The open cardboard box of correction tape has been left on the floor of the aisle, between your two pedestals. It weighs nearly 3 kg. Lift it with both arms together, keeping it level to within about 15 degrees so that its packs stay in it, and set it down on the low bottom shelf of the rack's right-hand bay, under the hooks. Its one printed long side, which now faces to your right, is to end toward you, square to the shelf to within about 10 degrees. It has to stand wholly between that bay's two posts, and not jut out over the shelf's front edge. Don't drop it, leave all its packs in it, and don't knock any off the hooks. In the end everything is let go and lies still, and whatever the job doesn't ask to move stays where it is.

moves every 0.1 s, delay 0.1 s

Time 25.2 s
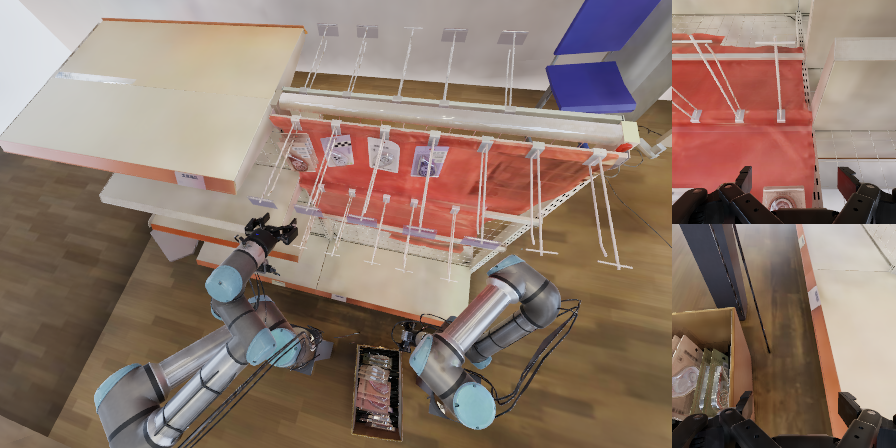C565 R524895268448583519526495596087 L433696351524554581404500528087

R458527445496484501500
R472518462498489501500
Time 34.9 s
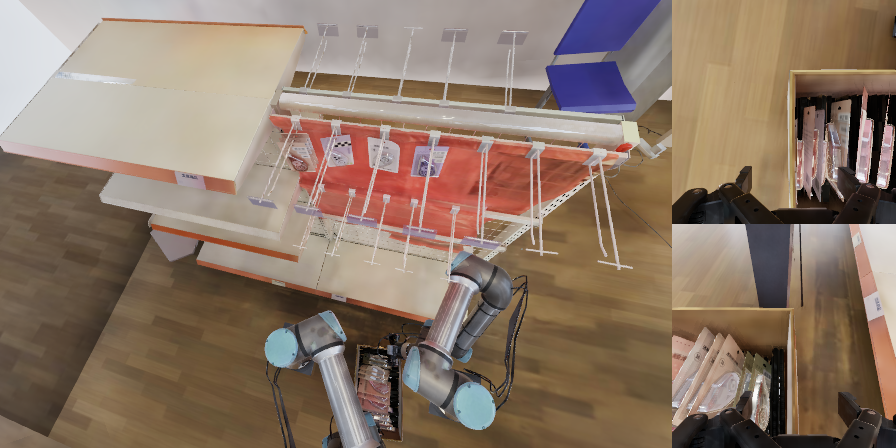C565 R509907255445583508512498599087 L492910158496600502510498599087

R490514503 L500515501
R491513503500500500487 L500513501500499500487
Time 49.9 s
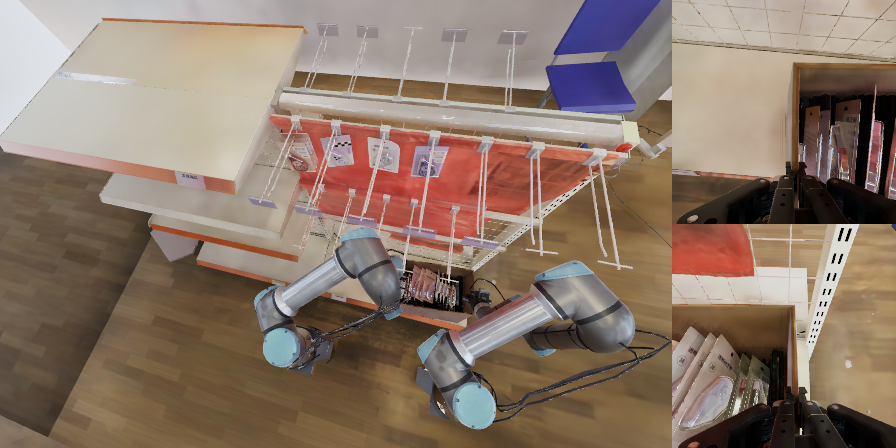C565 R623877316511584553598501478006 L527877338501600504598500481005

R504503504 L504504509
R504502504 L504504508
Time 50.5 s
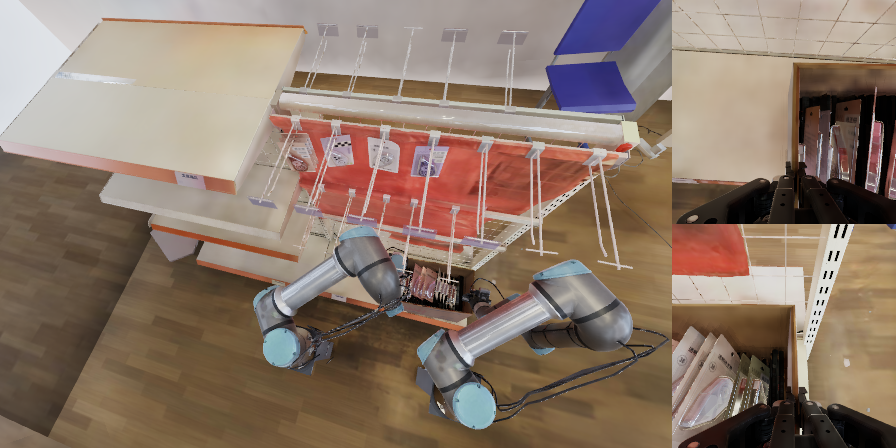C565 R624878316512584553597501476006 L528878341501600504598500479005

R503502503501501499495 L503503505
R503501503 L503503505499501500495
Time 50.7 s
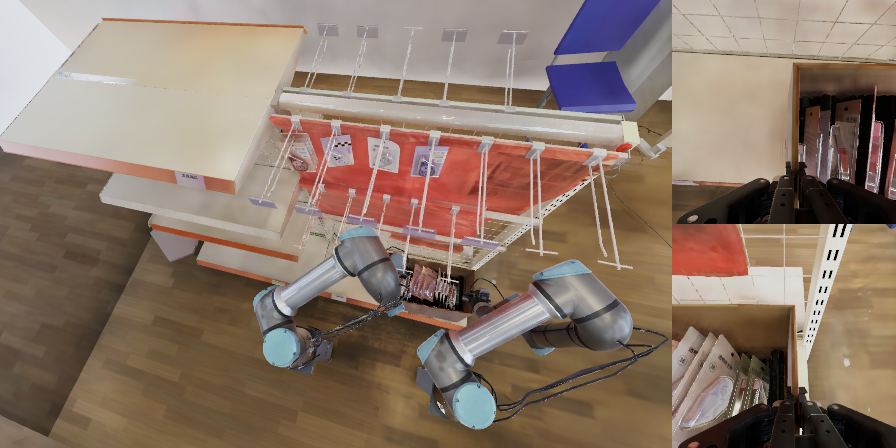C565 R624878316512584553597501476006 L529879341501600504598500478005

R503501503 L502503504
R503501503500501499495 L502502504
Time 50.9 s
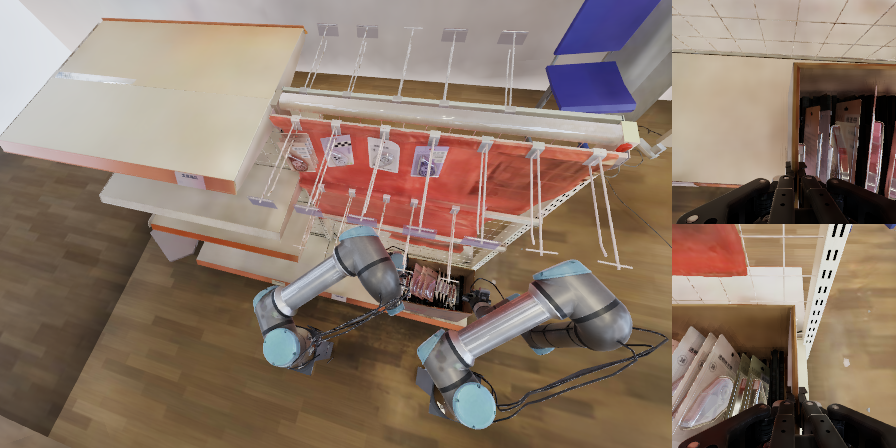C565 R624878316513584553597501475006 L529879342501600503598500478005

R502501503 L502502503
R503501503 L502502503500501500495
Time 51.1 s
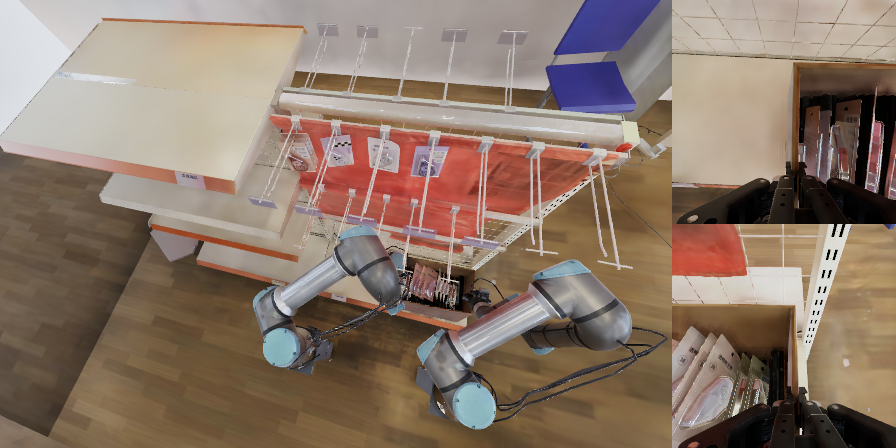C565 R624879317513584553597501475006 L529879343501600503597500477005

R503501503 L502502504
R503501503500501499495 L502502504
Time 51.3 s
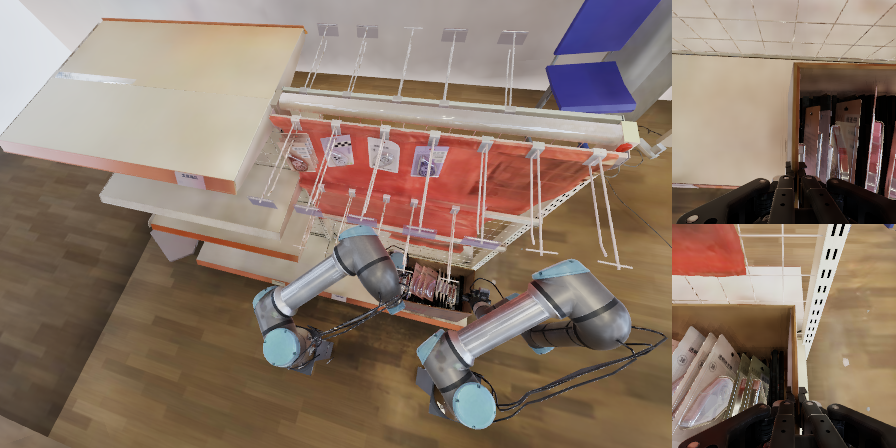C565 R624879317513584552597501475006 L529879343501600503597500477005

R503501503 L502503504
R503501503501502499495 L502503504500501500495
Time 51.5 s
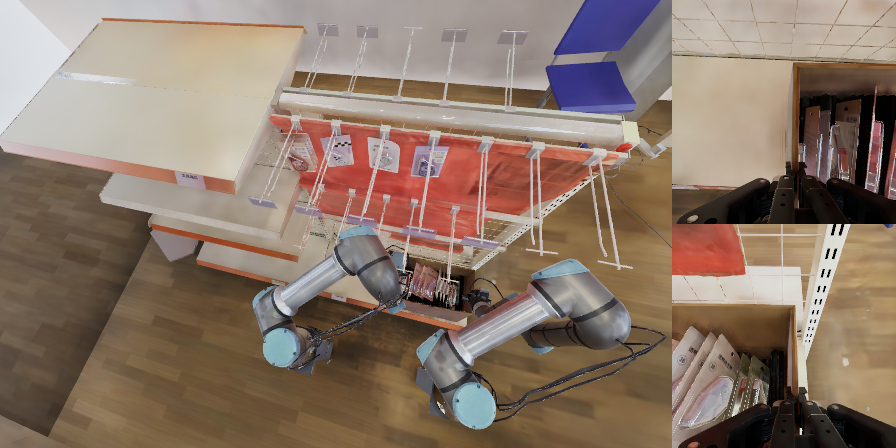C565 R624879317513584552597501475006 L529879343501600503597500477005

R503501503 L502503504
R503501503 L502502503
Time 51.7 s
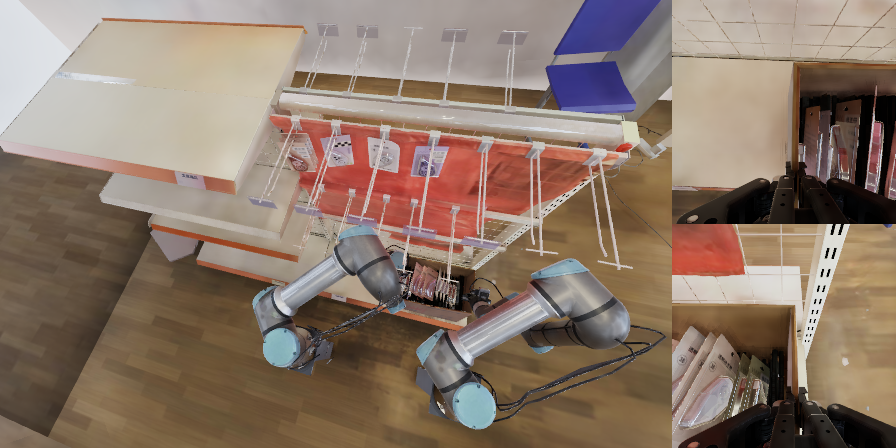C565 R624879317514584552597500474006 L530880344501600503597500476005

R502501502 L501502502
R502500502
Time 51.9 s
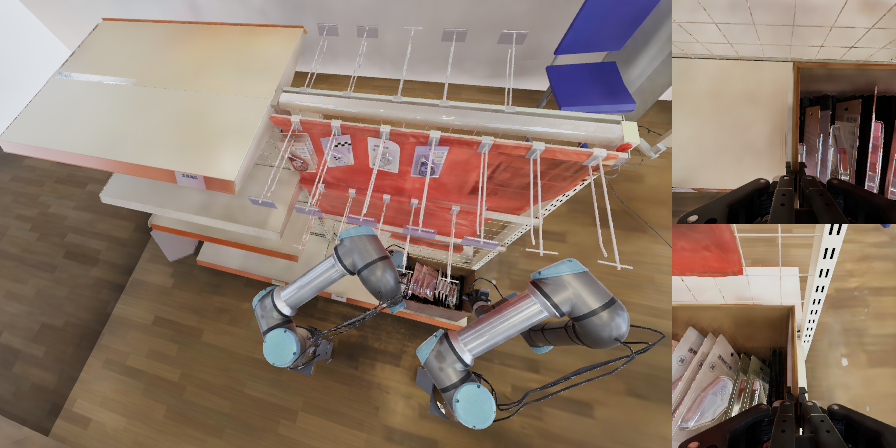C565 R624879317514584552596500473006 L530880344501600503597500476005

hold
hold
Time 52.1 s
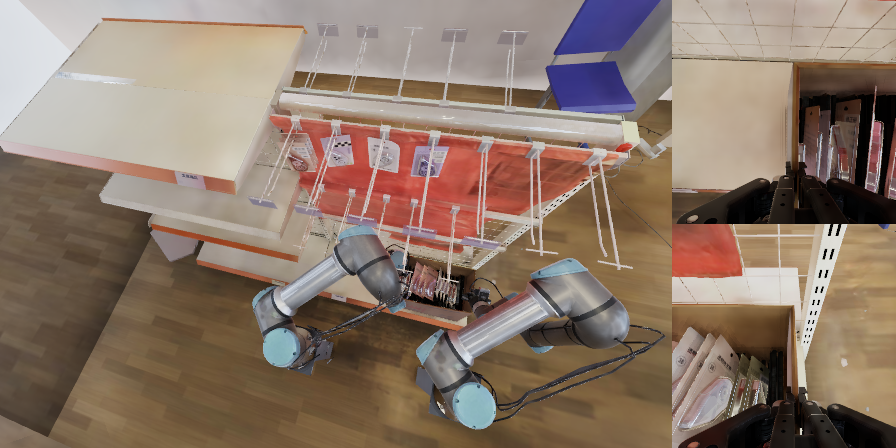C565 R625879317515584553596500473006 L530880344501600503597500476005

hold
hold
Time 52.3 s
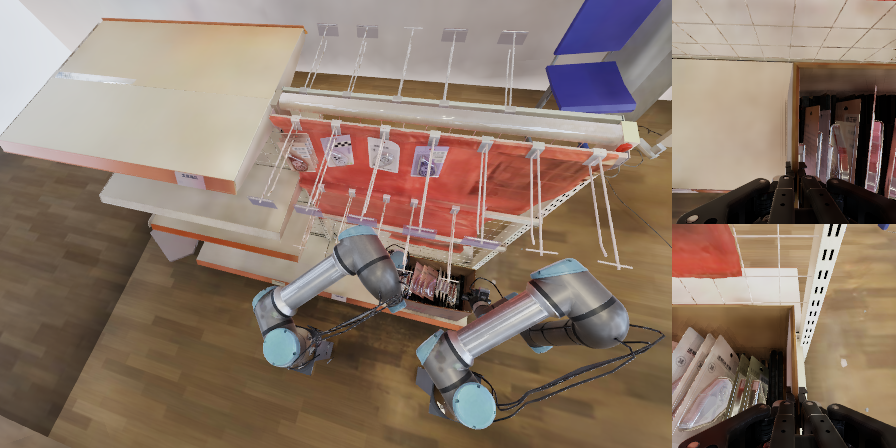C565 R625879317515584553596500473006 L530880344501600503597500476005

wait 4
R500501500 L500501500
R500502500
R500502500 L500502500
R500503500 L500502500
R500503500 L500503500
R500503500 L500503500
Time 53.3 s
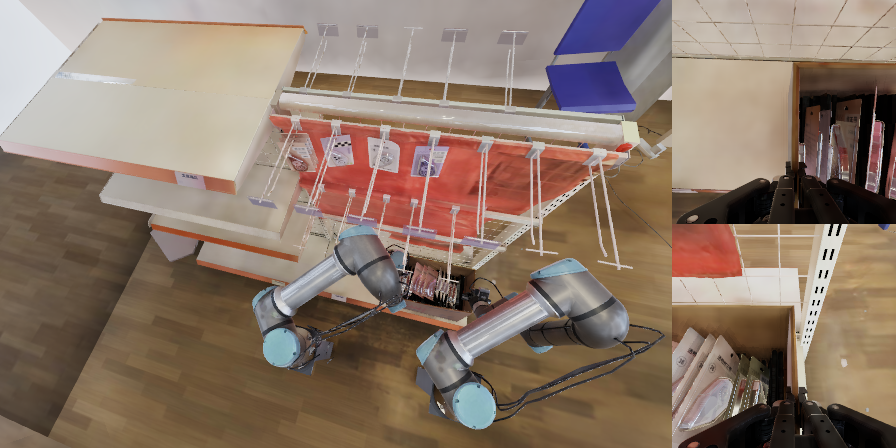C565 R625880317515584553596500473006 L530881344501600503597500476005

R500503500 L500502500
R500503500 L500502500
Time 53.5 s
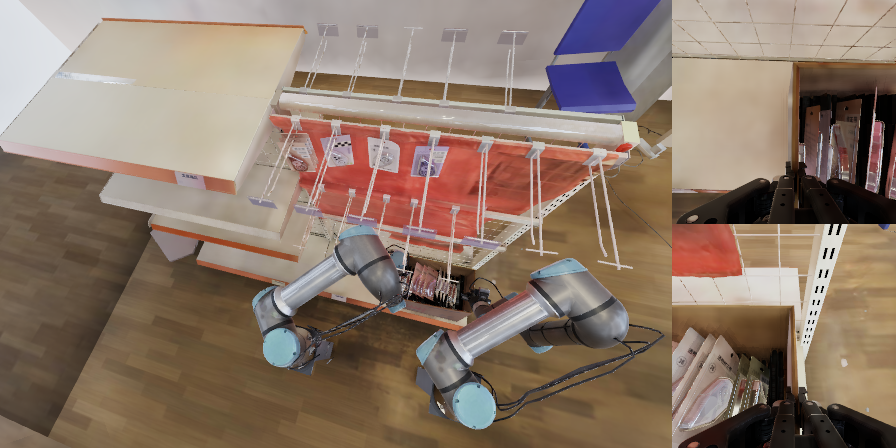C565 R625880317515584553596500473006 L530881344501600503597500476005

R500503500 L500502500
R501503500 L501502500
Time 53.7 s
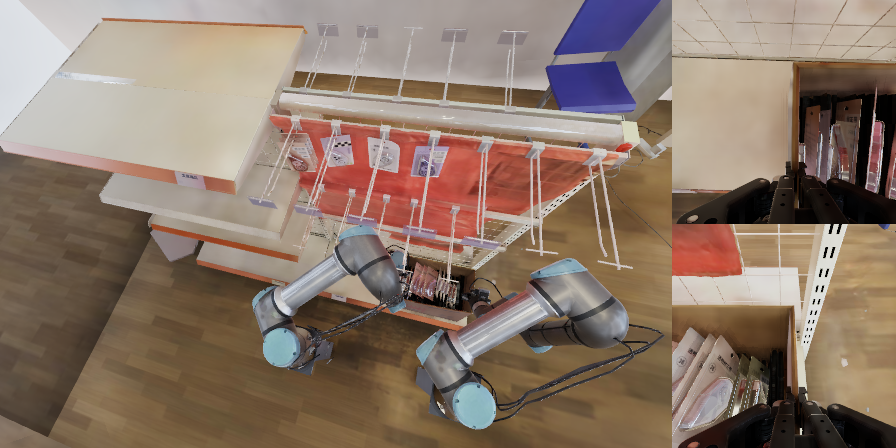C565 R625880317515584553596500473006 L530881344501600503597500476005

R500500500 L500500500
hold
R500499500 L499499500
R500498499 L499498499
R499497499 L499498499
R499497498 L499498499
R499497498 L499498499
R500497499 L499498499
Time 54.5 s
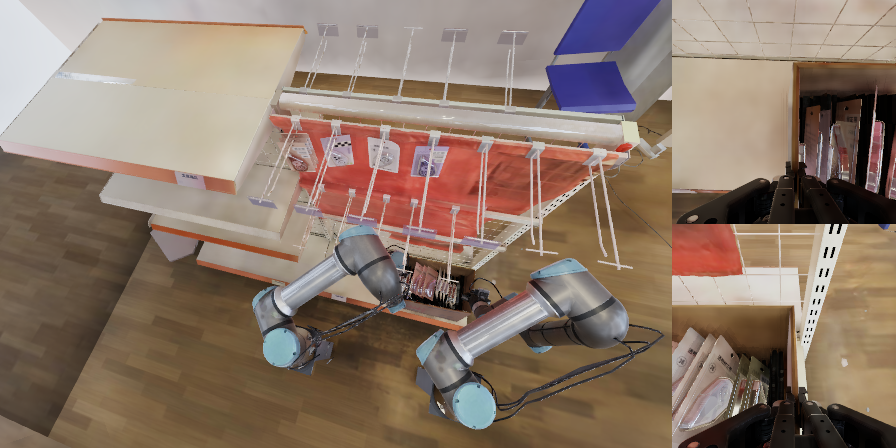C565 R624880317515584553596500473006 L529881344501600503597500476005

R500497499500500500540 L500498500500500500540
R501497500500500500540 L500498500500500500540
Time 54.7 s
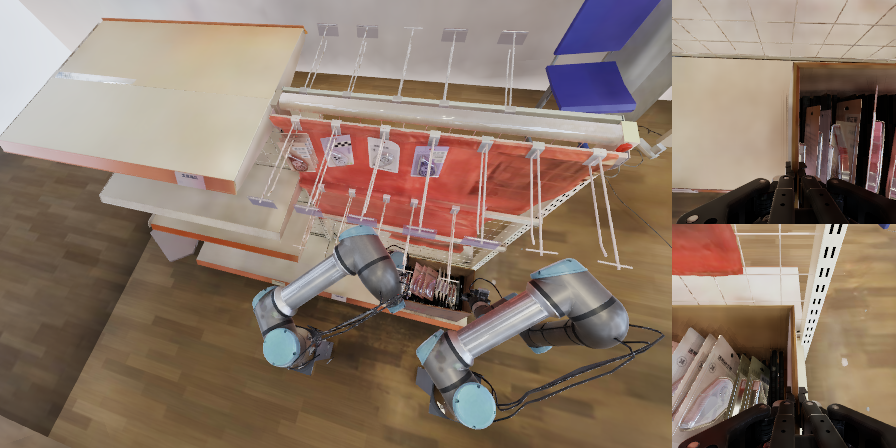C565 R624880317515584553596500473006 L529881344501600503597500476005

R501498500500500500540 L500498500500500500540
R500498500500500500540 L500499500500500500540
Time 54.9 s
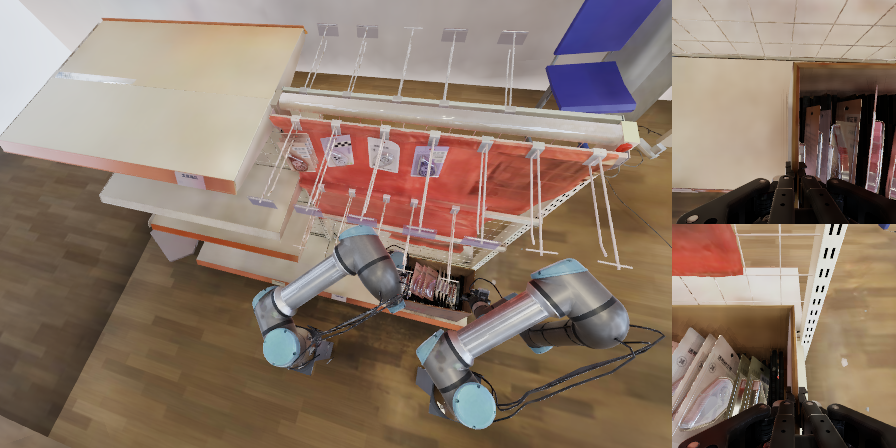C565 R624879317515584553596500473013 L530880344501600503597500476018

R498493495500500500540 L499493499500500500540
R496488491500500500540 L499487499500500500540
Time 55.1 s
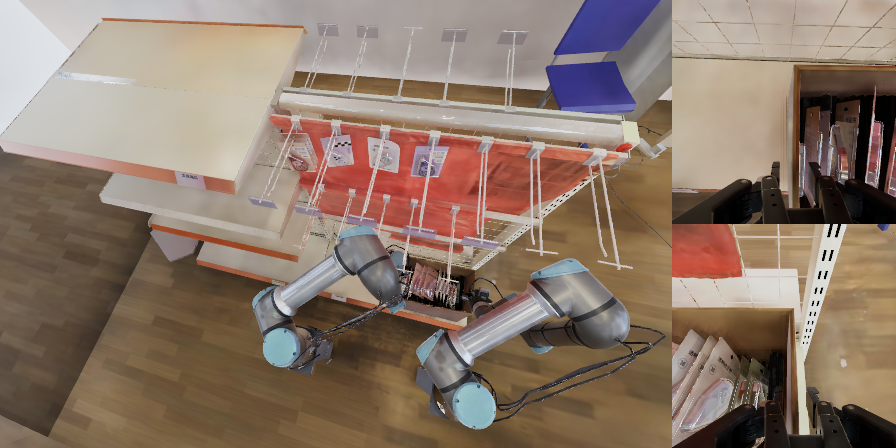C565 R625879317515584553596500473035 L530880344501600503597500476039

R494475482500500500540 L499470498500500500540
R493463475500500500540 L499455498500500500540
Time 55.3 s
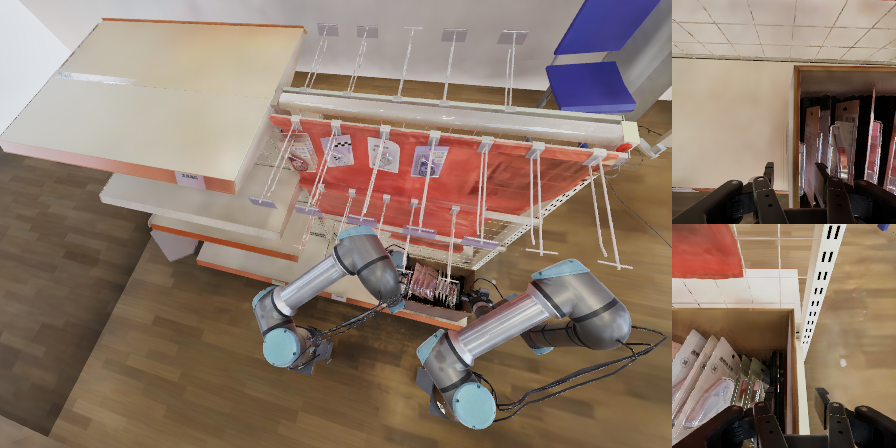C565 R624877316515584553596500473049 L529878344501600503597500476058

R492455471500500500539 L499445498500500500530
R490450468500500500528 L499440498500500500516
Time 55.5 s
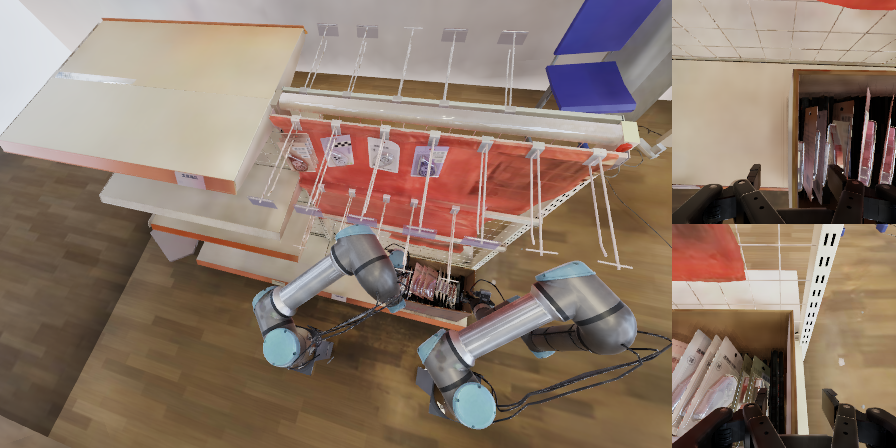C565 R623872313515583553596500473075 L529872344501600503597500476084

R492462475500500500513 L499454498
R494474483 L500469498
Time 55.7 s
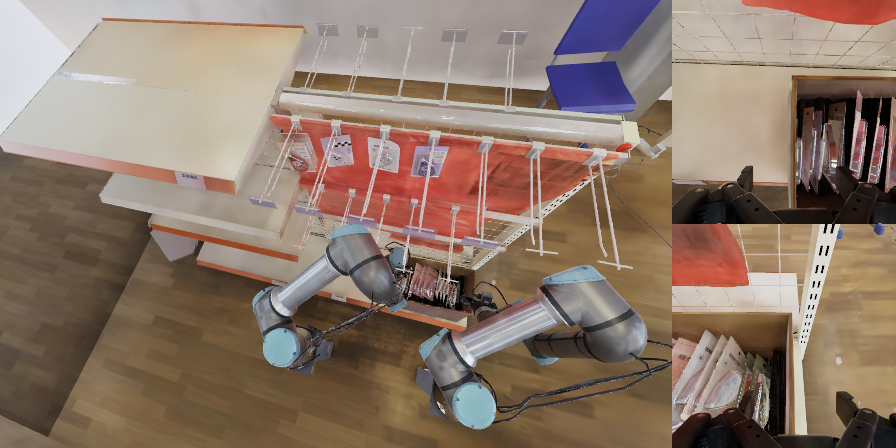C565 R623868310515583553596500473085 L529867344501600503597500476086

R496486490 L500483499
R497493495 L500492499
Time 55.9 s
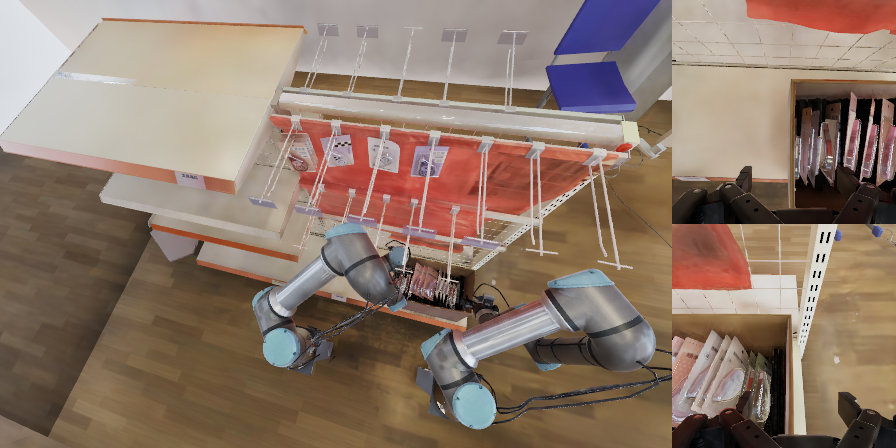C565 R622863307515583553596500473087 L529861344501600503597500476087

R498497498 L500497499
hold
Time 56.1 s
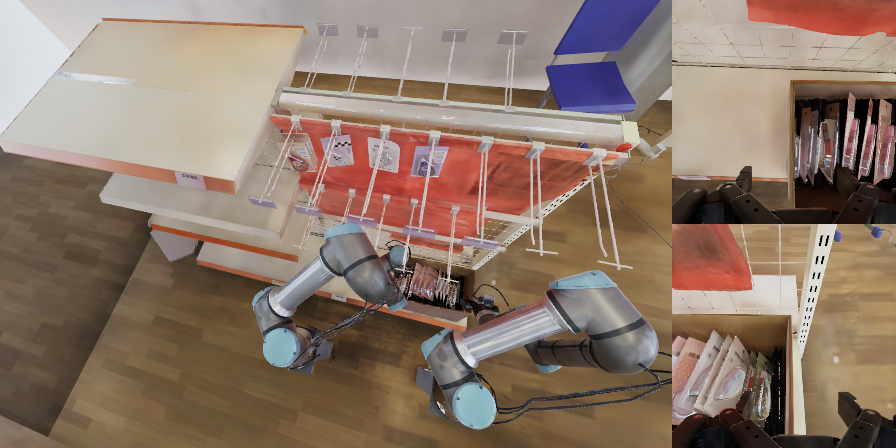C565 R622862307515583553596500473087 L529861344501600503597500476087

hold
hold
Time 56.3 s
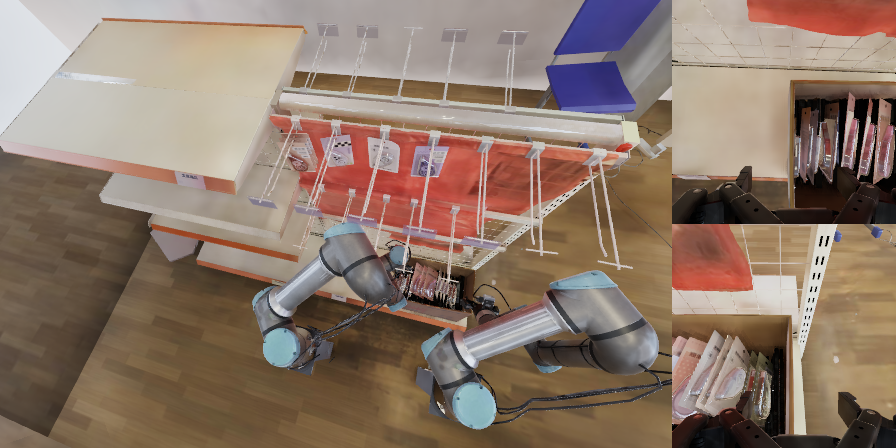C565 R621862306515583553596500473087 L529860343501600503597500476087

hold
hold
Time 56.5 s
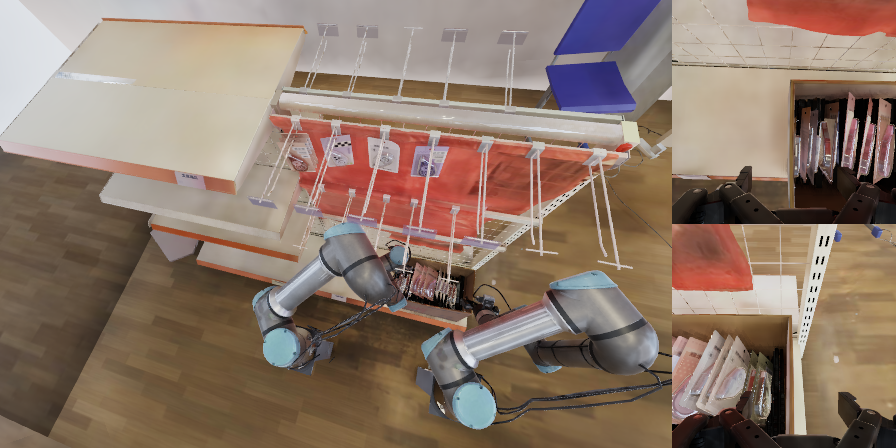C565 R621862306515583553596500473087 L529860343501600503597500476087

hold
hold
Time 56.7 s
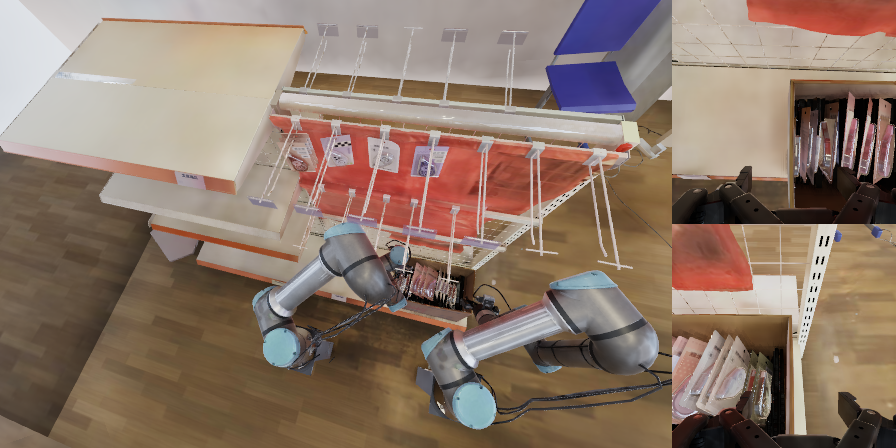C565 R621862306515583553596500473087 L529860343501600503597500476087

hold
hold
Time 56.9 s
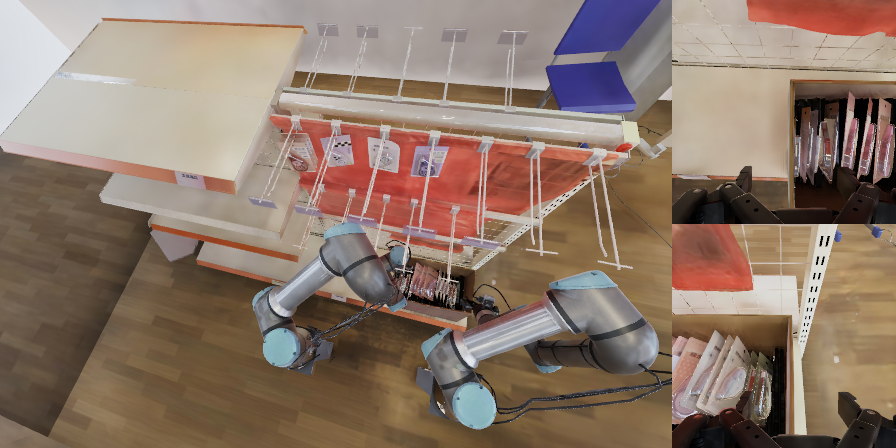C565 R621862307515583553596500473087 L529861343501600503597500476087

hold
hold
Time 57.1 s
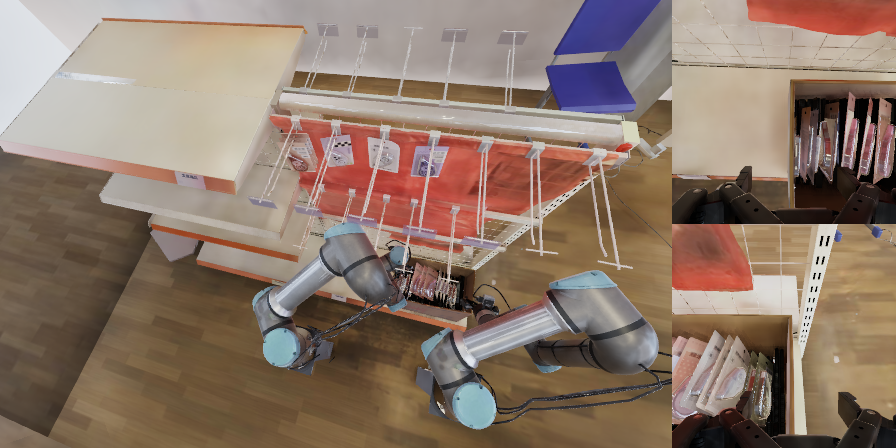C565 R621862307515583553596500473087 L529861343501600503597500476087

hold
hold
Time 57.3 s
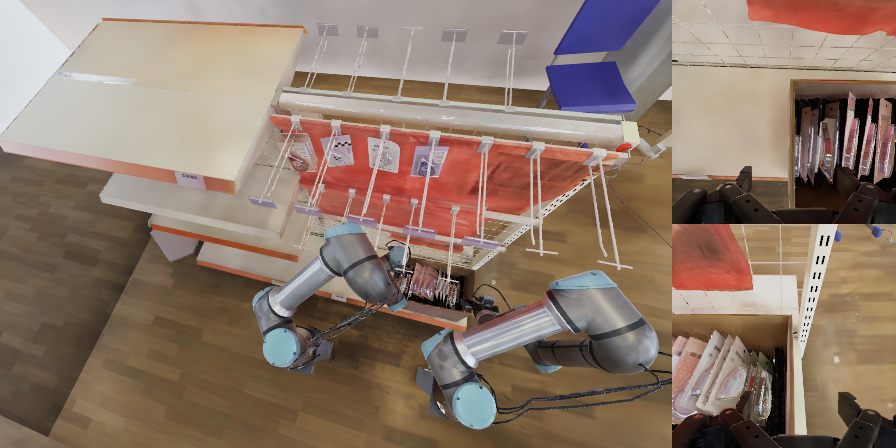C565 R621862307515583553596500473087 L529861343501600503597500476087

done
